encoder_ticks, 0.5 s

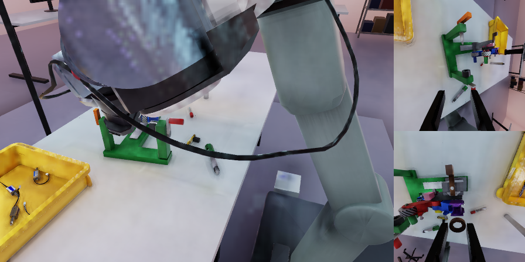R joints -81 -48 55 -92 -74 90 -36, 391 -105 199, -1 5 -100, 13 -99 -5, 30. L joints -4 89 -10 -128 93 36 56, 285 215 208, 25 -56 -79, 1 -81 58, 43. Camera -87 676 538, 33 -77 -54, -92 -39 -1
1121,1507,2677,1000,1204,3072,1636,30,2000,3065,1939,587,3108,2458,2681,43

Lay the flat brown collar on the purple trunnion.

1109,1538,2689,1062,1211,3058,1588,0,2000,3065,1939,587,3108,2458,2681,44
